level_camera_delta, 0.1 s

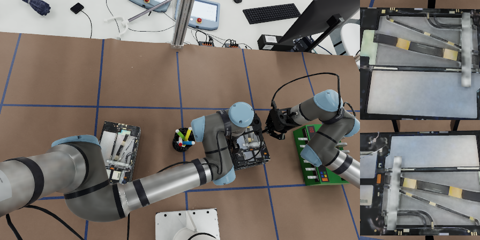R 531 855 316, -24 97 -5, -20 0 98, 0. L 363 870 280, 24 97 4, 20 -1 -98, 88. Camera 980, 16 92 37, 99 -17 0

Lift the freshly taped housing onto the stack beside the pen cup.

R482476497501500501500 L487475500500500499500
